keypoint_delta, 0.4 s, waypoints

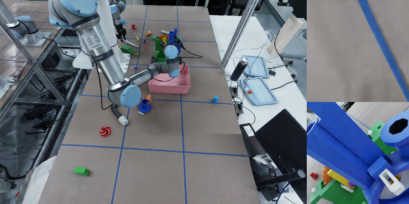R 97 768 1039, -4 54 84, 67 64 -37, 65. L -317 986 1490, 15 98 -9, 53 0 85, 44. Camera 1012, 0 82 57, 100 0 0

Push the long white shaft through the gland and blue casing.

R500500500503503498497497502 L499500500481500466523500534
